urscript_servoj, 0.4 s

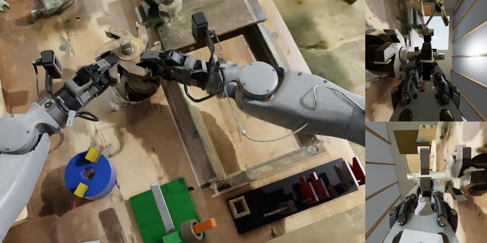R joints -15 -60 -6 -67 76 -20 12, 599 11 132, 59 80 -5, -4 -4 -100, 18. L joints 24 -59 -12 -51 -70 -21 -39, 610 81 133, 50 -87 -5, 3 -5 100, 18. Camera 223 42 798, 30 -9 -95, -29 -96 0
servoj([-0.2688, -1.0469, -0.0991, -1.1773, 1.3185, -0.3505, 0.2101]) # right
rq_move(217) # right
servoj([0.4269, -1.0329, -0.2110, -0.8959, -1.2183, -0.3719, -0.6753]) # left
rq_move(217) # left

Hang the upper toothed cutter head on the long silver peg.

servoj([-0.2380, -1.0214, -0.0843, -1.2289, 1.3215, -0.3303, 0.1948]) # right
rq_move(255) # right
servoj([0.4049, -0.9974, -0.2258, -0.9640, -1.2250, -0.3464, -0.6506]) # left
rq_move(255) # left
